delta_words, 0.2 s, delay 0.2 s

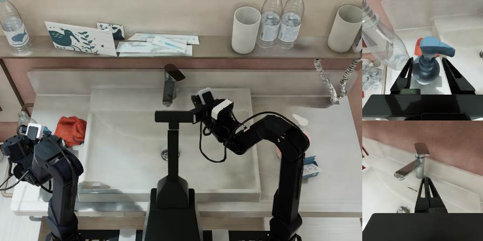R 44 1183 880, -46 22 86, 88 -1 47, 0. L -427 1249 764, 14 47 87, 99 1 -16, 60. Camera 1404, 0 83 56, 100 0 0

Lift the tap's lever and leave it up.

R left 24 down 4 away 40 tipleft 1 L left 3 up 13 near 28 tipnear 1 ccw 3 tipright 1 open 1
